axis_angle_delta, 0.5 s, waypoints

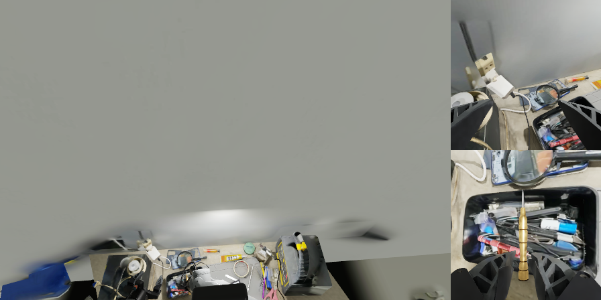R 244 157 70, 18 32 -93, 16 -94 -30, 21. L 263 313 238, 80 -20 -57, -27 -96 -4, 79. Camera -41 -8 1387, 68 -4 -73, -7 -100 0

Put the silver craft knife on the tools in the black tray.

right position: 0.8 -11.5 2.1; rotation: -0.46 -0.10 -0.88 13.3; gripper: 2.1
